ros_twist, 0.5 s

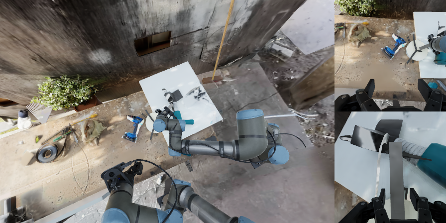R 623 137 83, 41 -30 -86, -89 -35 -30, 53. L 374 445 424, 45 -1 -89, -1 -100 1, 88. Camera 349 237 1093, 26 -13 -96, -45 -89 -1

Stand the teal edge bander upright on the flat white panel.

right_twist: {linear: {x: 0.004, y: -0.003, z: -0.008}, angular: {x: 0.00, y: 0.00, z: 0.00}}
right_gripper: {position: 0.053}
left_twist: {linear: {x: 0.000, y: 0.000, z: 0.000}, angular: {x: 0.00, y: 0.00, z: 0.00}}
left_gripper: {position: 0.088}
